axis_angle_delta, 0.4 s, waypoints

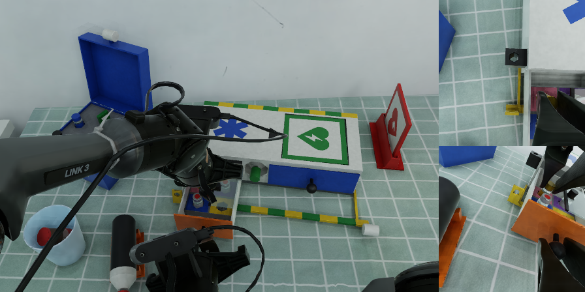R 278 73 41, 89 -1 -46, 15 -94 30, 18. L 386 74 56, 42 -7 -90, -17 -99 0, 15. Camera 10 22 557, 66 3 -75, 0 -100 -4

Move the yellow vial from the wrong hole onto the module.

right position: 0.0 0.0 0.0; rotation: 0.15 -0.77 -0.62 0.1; gripper: 0.0
left position: 0.3 -0.3 7.5; rotation: 0.11 0.07 -0.99 5.7; gripper: 0.0
